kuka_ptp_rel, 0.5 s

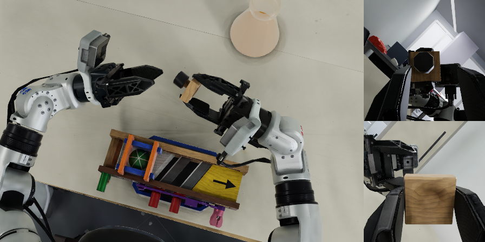R joints -52 -35 30 30 31 -47 48, 332 -10 233, 19 94 29, 64 -34 69, 38. L joints -49 45 -19 22 -94 43 -53, 336 56 231, 18 -90 39, -72 15 68, 38. Camera 102 -44 918, 25 6 -97, 22 -98 0

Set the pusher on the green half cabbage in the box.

R: PTP_REL {A1 -1.91, A2 2.79, A3 -0.31, A4 4.11, A5 0.17, A6 -3.66, A7 1.15}
R: GRIP(0.0)
L: PTP_REL {A1 0.02, A2 -0.44, A3 0.90, A4 0.31, A5 1.03, A6 0.61, A7 -0.30}
L: GRIP(37.7)
